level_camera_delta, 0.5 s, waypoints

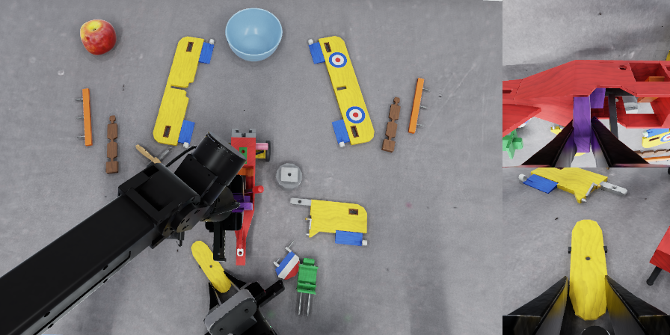R -52 757 39, -49 50 71, 82 0 57, 31. L -18 668 160, 36 92 16, 1 -18 98, 12. Camera 766, 0 95 32, 100 0 0

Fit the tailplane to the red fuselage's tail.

R500454500500499500489 L500500500500500500488
